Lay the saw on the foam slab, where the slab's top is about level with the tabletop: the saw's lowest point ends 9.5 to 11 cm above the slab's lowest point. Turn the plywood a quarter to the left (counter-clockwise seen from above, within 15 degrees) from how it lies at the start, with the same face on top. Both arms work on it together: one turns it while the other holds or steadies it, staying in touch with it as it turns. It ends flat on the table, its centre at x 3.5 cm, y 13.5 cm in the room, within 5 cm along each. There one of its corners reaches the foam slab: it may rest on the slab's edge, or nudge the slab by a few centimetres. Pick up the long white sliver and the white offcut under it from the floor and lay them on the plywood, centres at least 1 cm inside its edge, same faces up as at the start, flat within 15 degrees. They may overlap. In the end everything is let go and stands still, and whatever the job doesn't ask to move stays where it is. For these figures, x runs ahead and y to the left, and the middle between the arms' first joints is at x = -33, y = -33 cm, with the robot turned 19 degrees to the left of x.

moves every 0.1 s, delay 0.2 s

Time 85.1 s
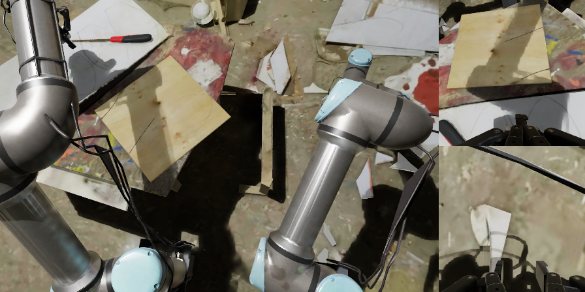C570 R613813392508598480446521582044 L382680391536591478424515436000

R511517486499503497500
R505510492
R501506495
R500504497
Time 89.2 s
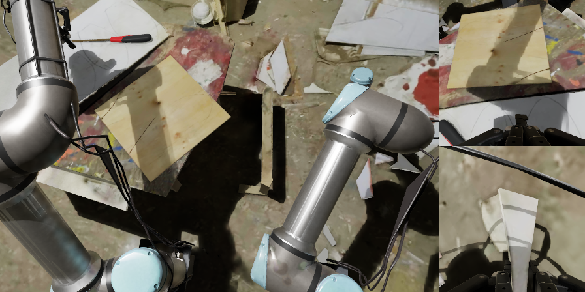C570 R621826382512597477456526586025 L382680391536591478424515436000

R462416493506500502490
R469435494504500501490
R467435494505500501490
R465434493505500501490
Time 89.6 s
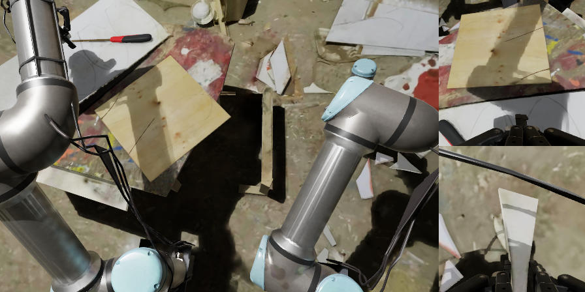C570 R615806380511597480455523587025 L382680391536591478424515436000

R461427492505500502490
R458421491505500502490
R467438493504500502490
R464437492504500501490
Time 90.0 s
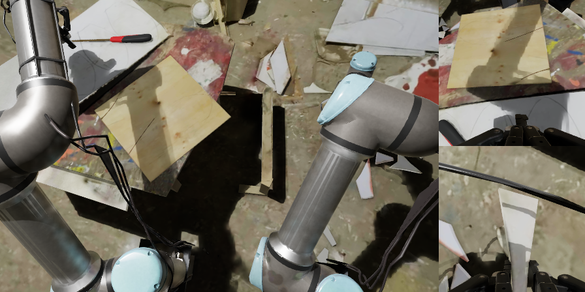C570 R607790379510598484455519587025 L382680391536591478424515436000

R462436492505500501490
R455431491505500501490
R450427490506500502490
R460443491504500501490
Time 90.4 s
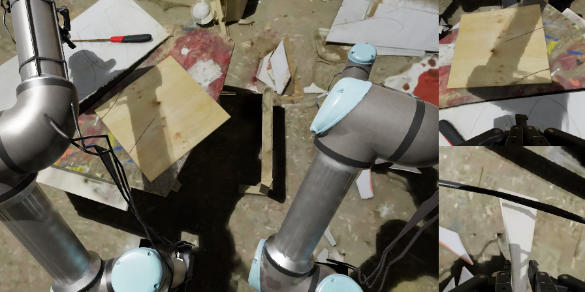C570 R599777377508599487455516588025 L382680391536591478424515436000

R457443490505500502490
R453443490505500502490
R446439488505500502490
R440435487506499502490
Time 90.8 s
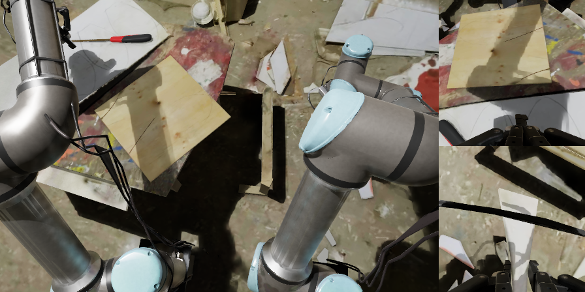C570 R588759375507599491455511589025 L382680391536591478424515436000

R452449489504499501490
R449450489505500501490
R446450488505500501490
R439447486505500502490
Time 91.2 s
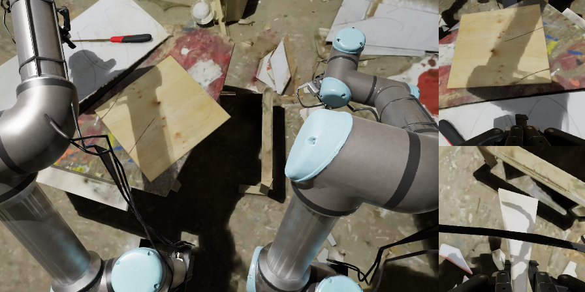C570 R575745372506600496454507589025 L382680391536591478424515436000

R433444485506500502490
R446456488504500502490
R444456487504500502490
R442455487505500502490
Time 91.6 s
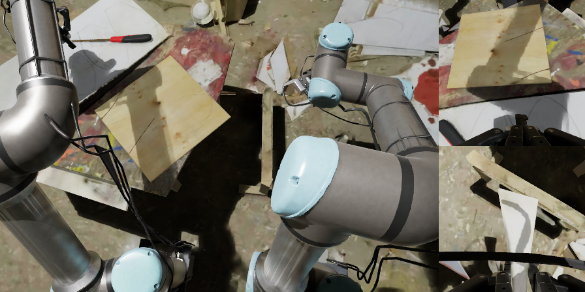C570 R561733369504600500454502589025 L382680391536591478424515436000

R436450485505500502490
R430446484506500502490
R445458487504500501490
R444457487504500501490
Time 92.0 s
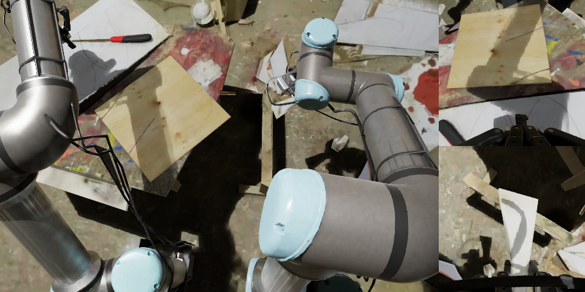C570 R548722366503600503454498589025 L382680391536591478424515436000

R443456487504500501490
R445456488505500501490
R446457489505500501490
R460468491504499501490
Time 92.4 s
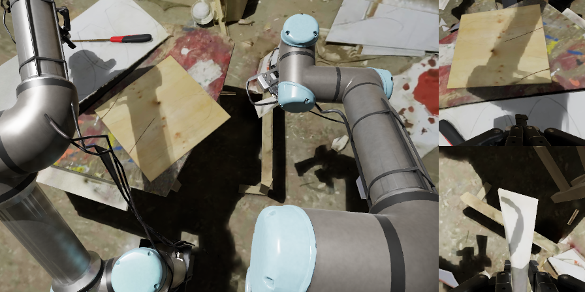C570 R534712363502600507455495589025 L382680391536591478424515436000

R473479494
R485487496
R492493498
R496496499
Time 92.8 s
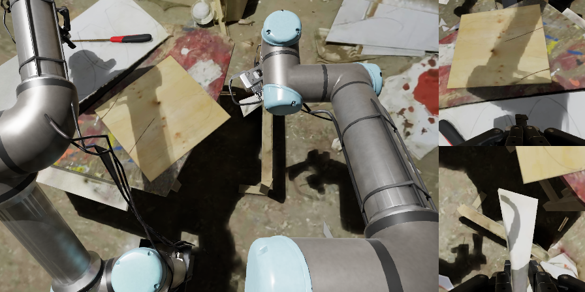C570 R524704361501600510454492588025 L382680391536591478424515436000

R498497500
R499498500
hold
hold
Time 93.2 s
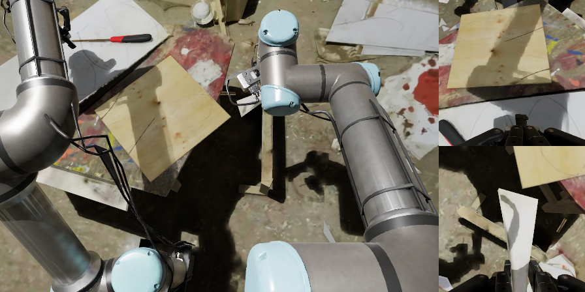C570 R522703360501599511454491588025 L382680391536591478424515436000

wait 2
R491502501
R466505501
R429510499
R389517493
R354523483
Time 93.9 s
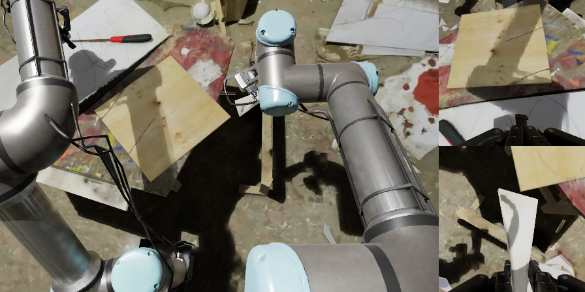C570 R519703360501599511454491588025 L382680391536591478424515436000

R377519483
R365522471
R402517476
R393519466
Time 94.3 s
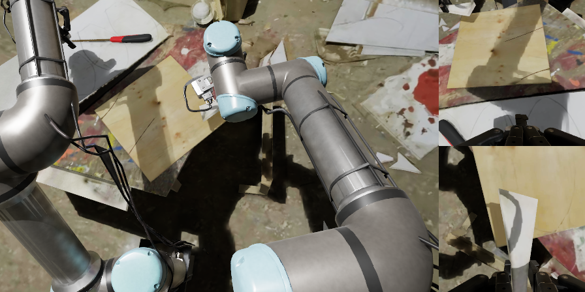C570 R494706359501599511454491588025 L382680391536591478424515436000

R396520461
R409518463
R433514471
R458509481
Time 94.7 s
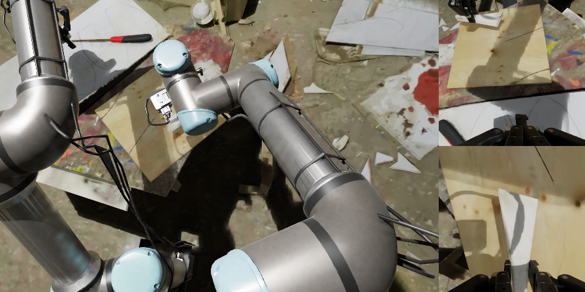C570 R465711350501599511454491588025 L382680391536591478424515436000

R478506490
R490504495
R496503498
R498502500
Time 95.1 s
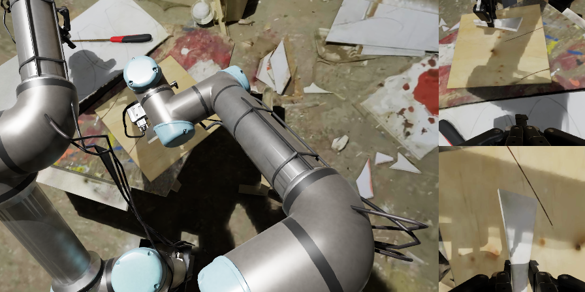C570 R452713345501599511454491588025 L382680391536591478424515436000

hold
hold
hold
hold
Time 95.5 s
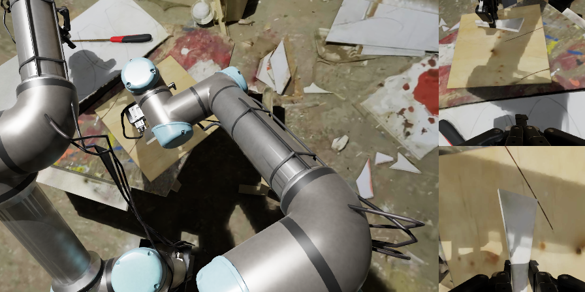C570 R451714344501599511454491588025 L382680391536591478424515436000

hold
R501506500
R501512500
R501514500
R501513499499500500520
R501509499499500500520
R501506499499500500520
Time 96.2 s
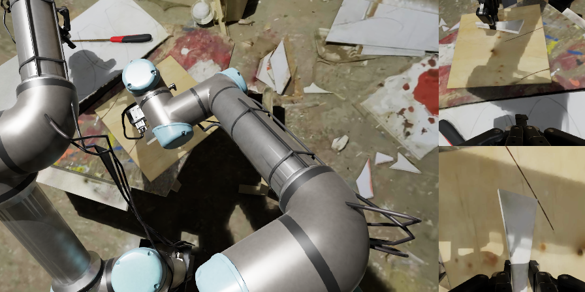C570 R451716345501599511454491588025 L382680391536591478424515436000

R500504499500500500520
R500502499500500500513
hold
hold
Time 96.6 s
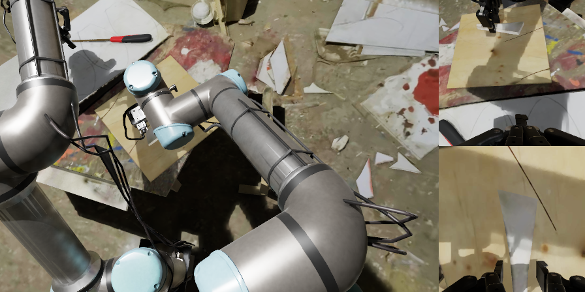C570 R451717345501599510454491588045 L382680391536591478424515436000

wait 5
R501490500
R501481500
R508468501500499500526
R514458503499497500526
R531452505498491500526
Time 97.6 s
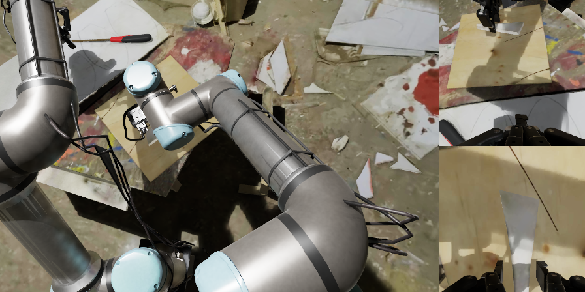C570 R452717344501599510454491588045 L382680391536591478424515436000

R545449507497486500525
R557448508496481500511
R566447509496479499500
R569447509496477499500
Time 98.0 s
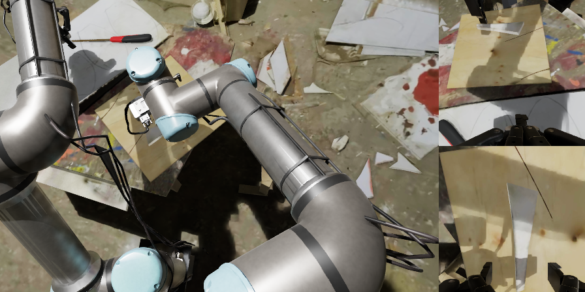C570 R458706345501600509449493585071 L382680391536591478424515436000

R571447509496477499500
R565452509496479500500
R558457508497482500500
R542470506498487500500
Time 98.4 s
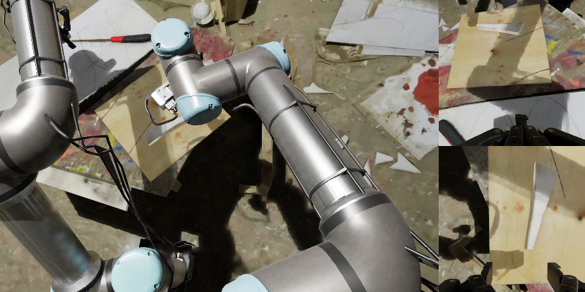C570 R474694347500600505434496575071 L382680391536591478424515436000

R527480504499492500500
R515489502499495500500
R507494501
R503496501
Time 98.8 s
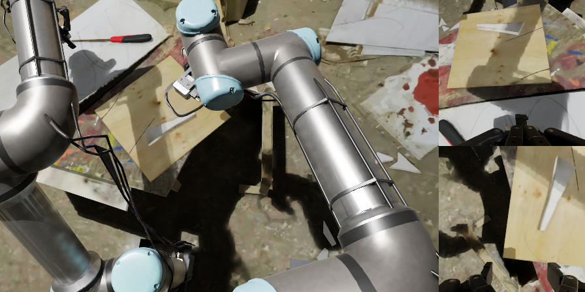C570 R485686349500600503425498566071 L382680391536591478424515436000

R502497501
R501498501
hold
hold
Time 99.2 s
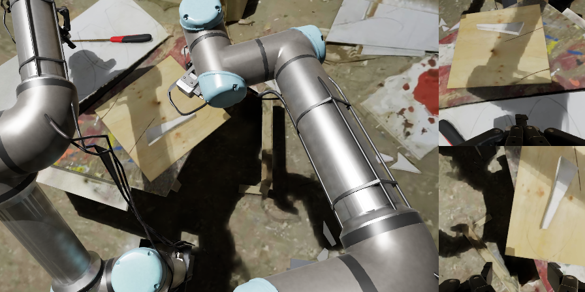C570 R486685349500600503424498565071 L382680391536591478424515436000

hold
R503506506
R515522523
R535548548500499500500
R562580575500498499500
R556573565
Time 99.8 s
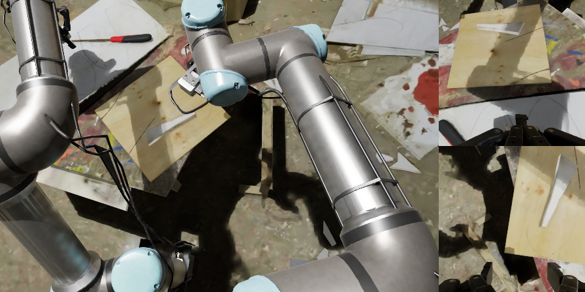C570 R487686351500600503424498565071 L382680391536591478424515436000

R582599579499497499500
R565578558
R595607568499497499500
R576585550
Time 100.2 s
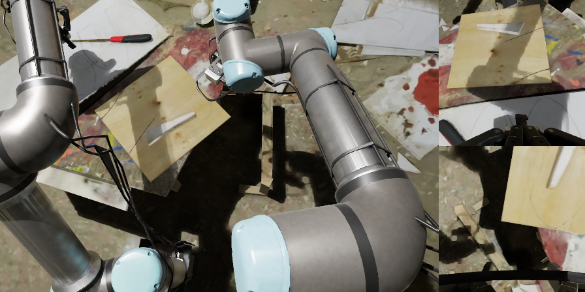C570 R501703368500600503423498564071 L382680391536591478424515436000

R610618555499497500500
R588594539
R567572527
R596600524499497500500
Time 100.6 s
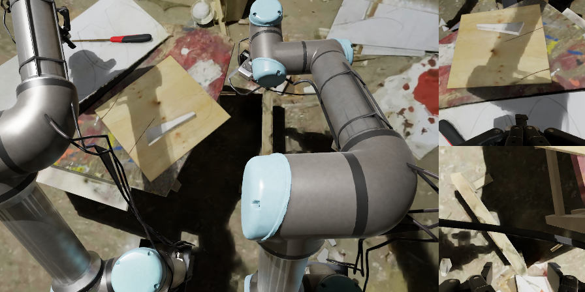C570 R522726383500600502422499562071 L382680391536591478424515436000

R575579516
R615619512499497500500
R592596506
R570574502
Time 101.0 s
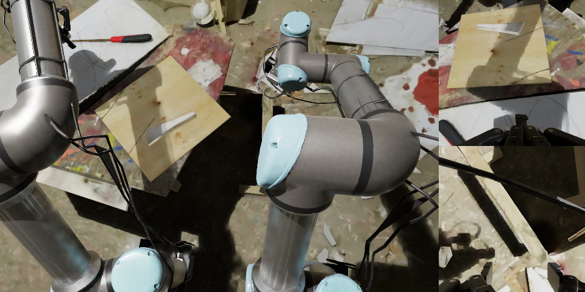C570 R542746390500600502420499560071 L382680391536591478424515436000

R594600490499497500500
R572578489
R601610474499497500500
R576584477
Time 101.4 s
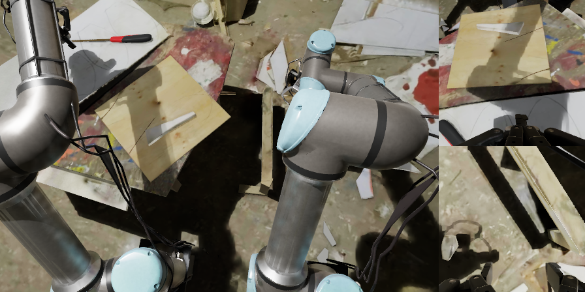C570 R564769391500600502419499559071 L382680391536591478424515436000

R591603462499497500500
R565576468
R573589455
R571591447499497500500
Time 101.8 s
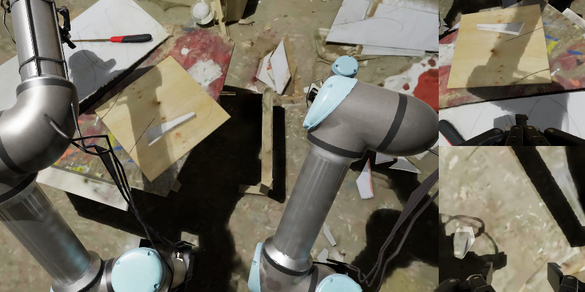C570 R587794385500600501418499557071 L382680391536591478424515436000

R566587444
R552571452
R532546467
R516525481
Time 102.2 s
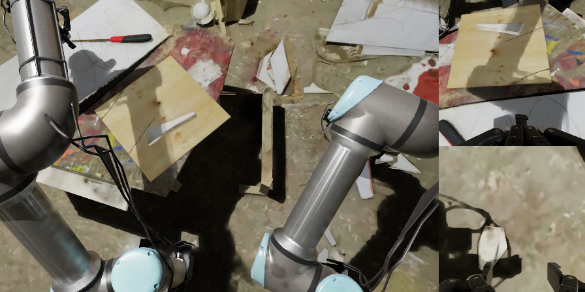C570 R606816373500600501416500555071 L382680391536591478424515436000

R505510492
R499501498
R496497502
R495495503
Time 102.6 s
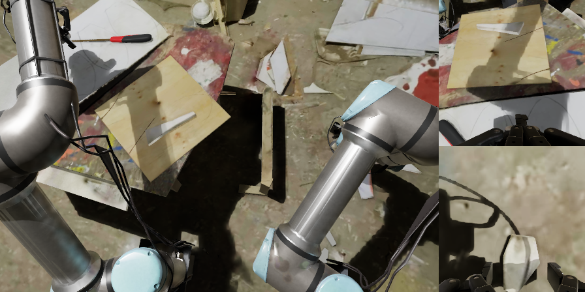C570 R613826366500600500416500554071 L382680391536591478424515436000

R495494504
R495494504
R497495504
R499497502
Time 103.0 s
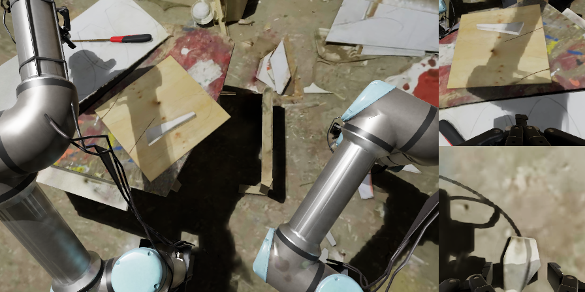C570 R612826366500600500416500554071 L382680391536591478424515436000

hold
hold
hold
hold
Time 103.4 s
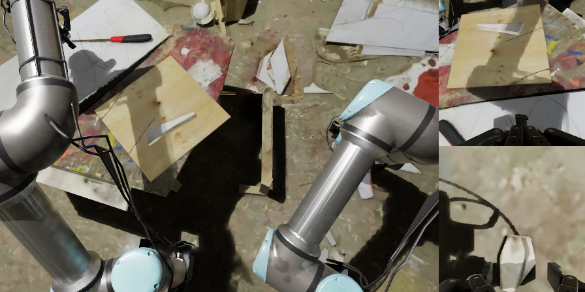C570 R612825367500600500416500554071 L382680391536591478424515436000

hold
hold
hold
hold
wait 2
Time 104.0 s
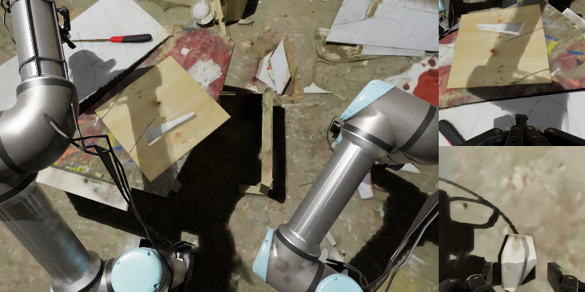C570 R612825367500600500416500554071 L382680391536591478424515436000

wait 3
R499505500
R499511500
R498517500
R499516501
R499518501
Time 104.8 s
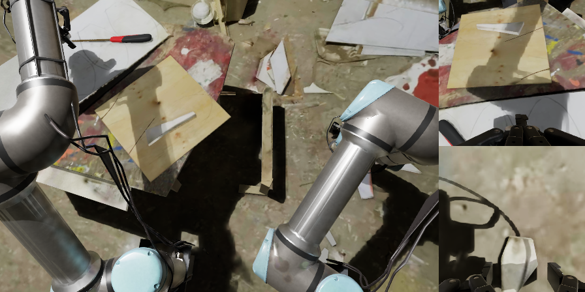C570 R612826366500600500416500554071 L382680391536591478424515436000

R499520501
R499517501
R500513501
R500508501
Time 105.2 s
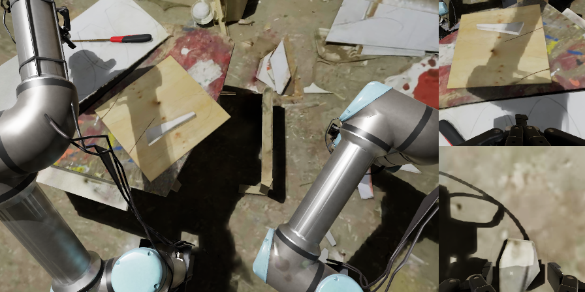C570 R611831366500600500416500554071 L382680391536591478424515436000

R500504501
hold
R500500501500500500460
R500500501500500500460
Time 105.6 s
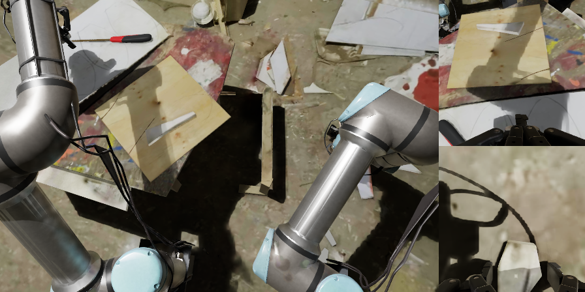C570 R611833366500600500416500554071 L382680391536591478424515436000

R500499500500500500460
R500499500
R500500500500500500460
R500500500500500500460
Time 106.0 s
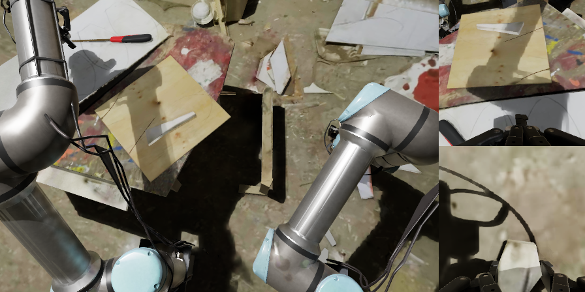C570 R611833367500600500416500554054 L382680391536591478424515436000

R500500500500500500460
R500500500500500500460
hold
hold
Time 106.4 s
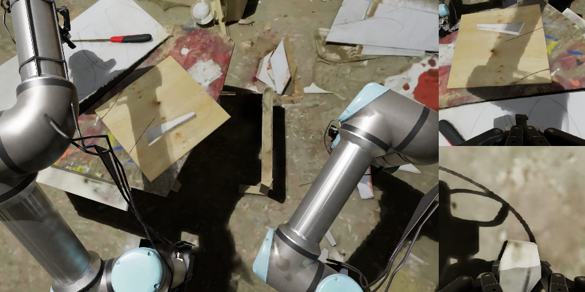C570 R611833367500600500416500554052 L382680391536591478424515436000

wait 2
R500490500
R500480500
R497463500
R494449500
R483437501
R473428501
R462423501
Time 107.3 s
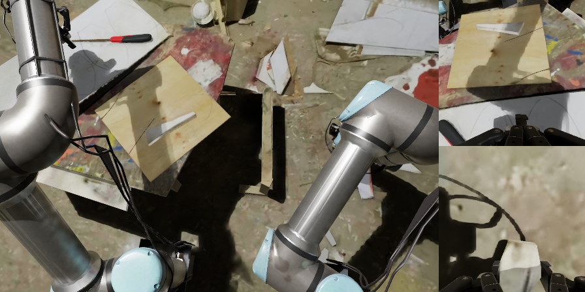C570 R611826367500600500416500554052 L382680391536591478424515436000

R455421501
R463439501
R461439501
R459438501
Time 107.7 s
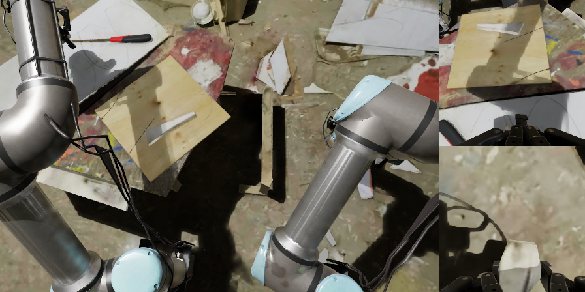C570 R604811367500600500416500554052 L382680391536591478424515436000

R455433501
R451427501
R447425501
R459442501
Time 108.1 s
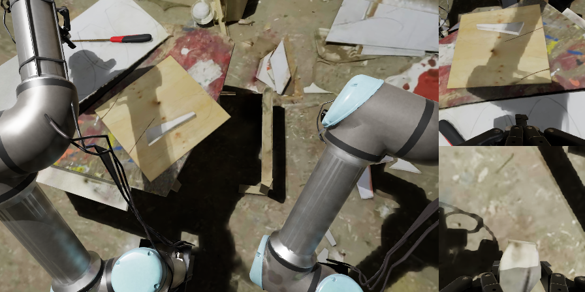C570 R595796367500600500416500554052 L382680391536591478424515436000

R457442501
R454442501
R448437501
R442433502
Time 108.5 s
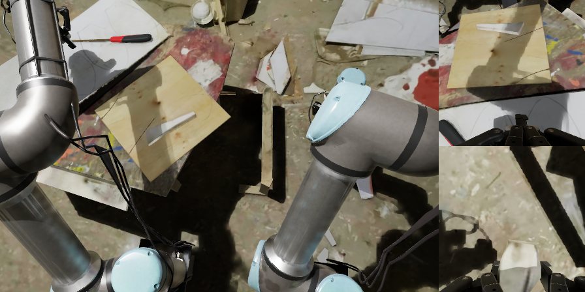C570 R582778368500600500416500554052 L382680391536591478424515436000

R438432502
R452448501
R450448501
R448448502
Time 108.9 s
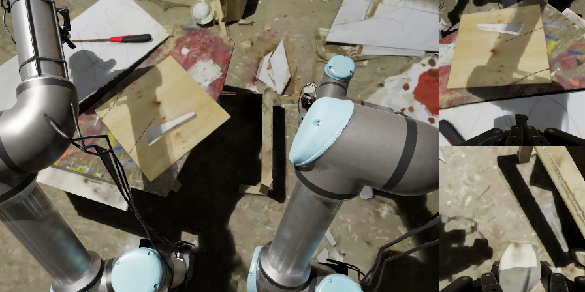C570 R571765368500600500416500554052 L382680391536591478424515436000

R441444502
R434441503
R430440503
R445454502
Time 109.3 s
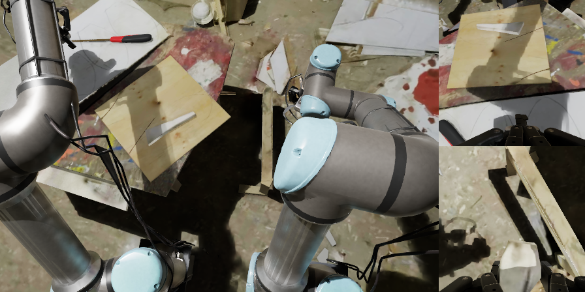C570 R556751368500600500416500554052 L382680391536591478424515436000

R444454502
R442454502
R435449503
R430446503
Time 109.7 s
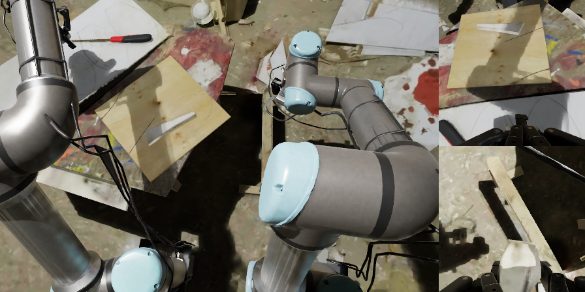C570 R542739369500600500416500554052 L382680391536591478424515436000

R445457502
R443456502
R441454502
R435450502
